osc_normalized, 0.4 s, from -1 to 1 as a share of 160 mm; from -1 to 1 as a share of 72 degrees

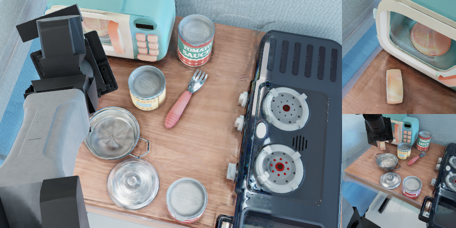R 388 139 55, 59 27 -76, 53 -84 10, 58. Camera 88 -78 747, 37 8 -92, 21 -98 0

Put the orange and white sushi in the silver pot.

[0.001, 0.000, -0.003, 0.000, 0.000, 0.000, -0.57]
